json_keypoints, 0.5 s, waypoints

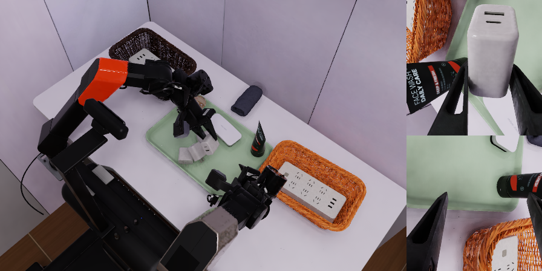R 264 -220 141, 45 68 -58, 75 7 66, 63. L 315 -81 131, 0 -74 -67, -38 62 -69, 30. Camera -163 -492 1115, 40 37 -84, 68 -74 0
{"right": {"points": [209.8, -301.5, 211.0, 233.1, -223.0, 113.9, 295.1, -217.4, 168.8]}, "left": {"points": [314.2, 8.5, 211.6, 305.0, -65.1, 113.9, 324.4, -96.3, 148.6]}}

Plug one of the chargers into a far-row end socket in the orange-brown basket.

{"right": {"points": [208.9, -293.7, 215.2, 240.7, -216.0, 120.2, 286.6, -198.0, 185.6]}, "left": {"points": [326.6, -36.9, 178.1, 309.3, -138.2, 115.2, 319.0, -147.2, 130.2]}}
